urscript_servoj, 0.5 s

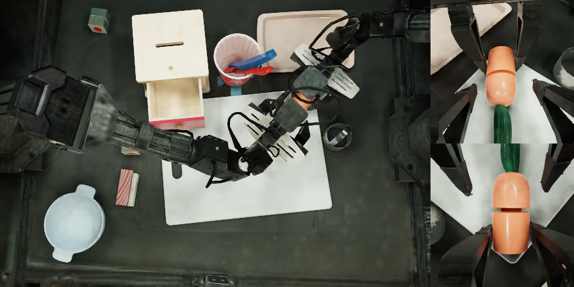R joints -36 5 46 43 45 -117, 81 -181 27, -37 31 -87, 65 76 -1, 38. L joints -11 44 -13 74 50 -107, 43 -151 55, 64 -56 -52, -67 -75 -2, 61. Camera -195 8 864, 20 0 -98, 3 -100 0
servoj([-0.6352, 0.0920, 0.8008, 0.7561, 0.7847, -2.0504]) # right
rq_move(98) # right
servoj([-0.1940, 0.7697, -0.2196, 1.2928, 0.8712, -1.8646]) # left
rq_move(2) # left

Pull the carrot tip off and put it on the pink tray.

rq_move(255) # right
servoj([-0.1596, 0.8351, -0.2274, 1.3577, 0.8179, -1.9226]) # left
rq_move(168) # left
